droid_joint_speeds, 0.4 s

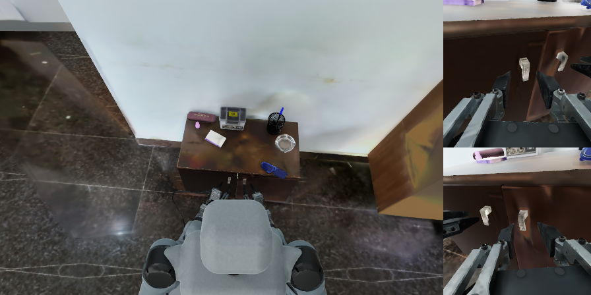R joints -98 70 12 126 10 -12 10, 393 -87 -61, 91 28 -31, 28 -96 -4, 37. L joints 91 -71 -7 -124 -7 18 -3, 402 20 -59, 85 -43 -30, -44 -90 4, 37. Camera -95 28 1207, 49 1 -87, 1 -100 -1

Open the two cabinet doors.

[0.22, 0.08, -0.05, -0.19, 0.00, -0.03, -0.01, 0.68, -0.20, -0.11, 0.07, 0.21, 0.03, 0.00, 0.00, 0.68]
